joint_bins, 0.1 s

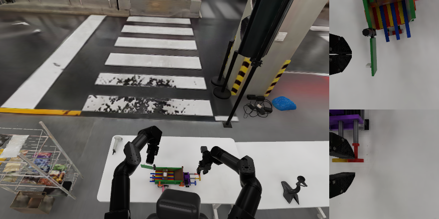R joints -81 -40 109 -68 -140 49 -41, 459 -273 88, 0 -1 -100, -3 -100 1, 25. L joints -91 7 -114 -35 -30 -68 -50, 535 137 191, 4 17 -98, 21 96 18, 0. Camera -95 78 1398, 69 -4 -72, -2 -100 3

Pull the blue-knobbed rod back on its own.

130 122 127 111 125 118 119 60 128 128 128 128 128 128 128 0
